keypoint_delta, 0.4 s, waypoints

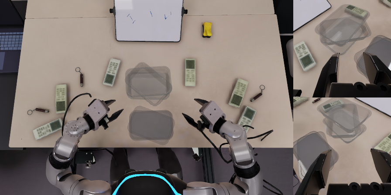R 138 699 110, -65 52 56, 66 1 75, 60. L -116 695 117, 66 53 53, 62 3 -79, 37. Camera 846, -2 98 21, 100 2 0

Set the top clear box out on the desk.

R500500500503500503497500496 L576511578484540420535528433
